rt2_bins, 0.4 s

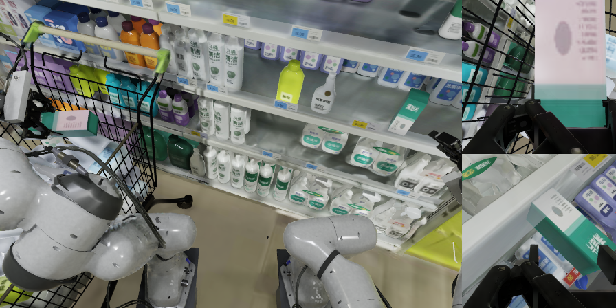R 291 -619 424, 90 21 -37, 13 69 71, 66. L 291 556 475, 36 -45 -82, -92 -3 -39, 58. Camera -311 16 1141, 60 1 -80, 2 -100 0

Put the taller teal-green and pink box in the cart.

0 128 128 128 128 128 128 64 127 139 112 120 127 136 205
